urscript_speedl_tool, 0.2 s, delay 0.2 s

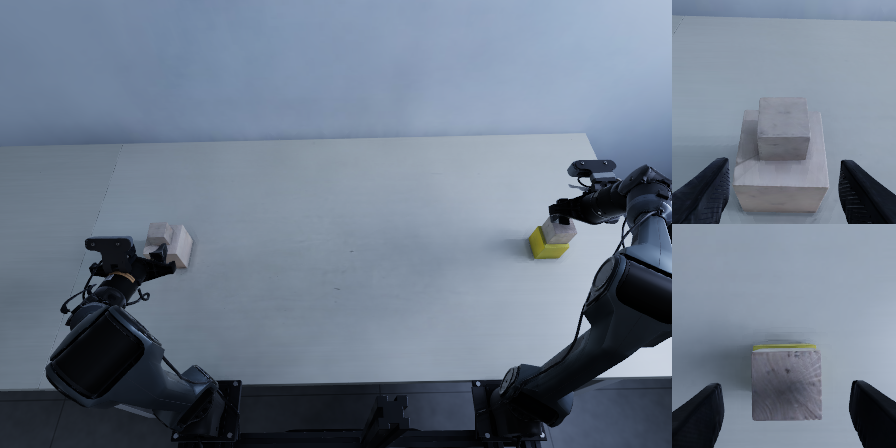R 506 764 490, -3 94 34, 100 2 1, 74. L -418 770 416, -1 51 86, 100 0 2, 63. Camera 911, -1 85 53, 100 2 0

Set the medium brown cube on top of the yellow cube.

speedl(in_tool([0.003, 0.001, -0.003, 0.00, 0.01, 0.01]), a=5) # right
rq_move(66) # right
speedl(in_tool([0.000, 0.000, 0.000, 0.00, 0.00, 0.00]), a=5) # left
rq_move(91) # left
